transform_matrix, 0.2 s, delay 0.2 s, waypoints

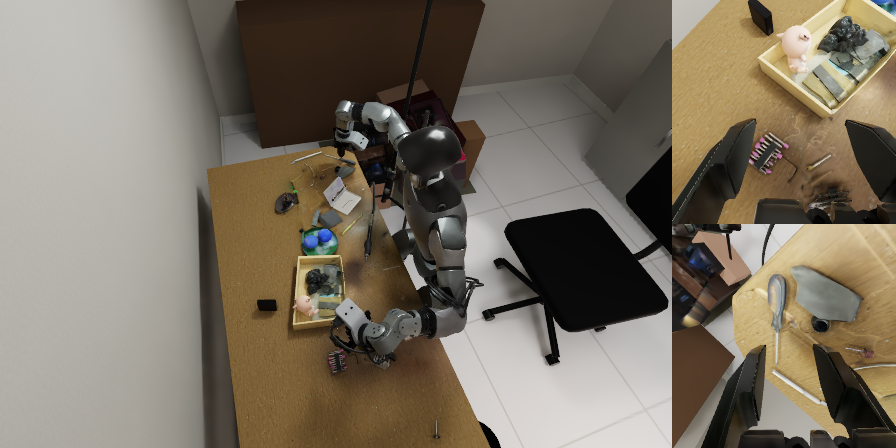R 147 -457 81, -4 -19 -98, 56 81 -18, 37. L 284 249 132, 41 -55 -72, -80 -60 1, 72. Camera 378 626 1079, -11 -59 -80, -98 17 1
right matrix: -0.827 0.560 -0.043 0.147 0.557 0.808 -0.193 -0.457 -0.073 -0.183 -0.980 0.081; gripper: 0.037
left matrix: 0.439 -0.798 0.413 0.284 -0.575 -0.603 -0.553 0.249 0.690 0.005 -0.724 0.132; gripper: 0.072

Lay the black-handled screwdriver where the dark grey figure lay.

right matrix: -0.821 0.569 -0.052 0.144 0.567 0.799 -0.203 -0.460 -0.074 -0.196 -0.978 0.082; gripper: 0.036
left matrix: 0.432 -0.803 0.411 0.283 -0.580 -0.596 -0.555 0.249 0.691 0.002 -0.723 0.132
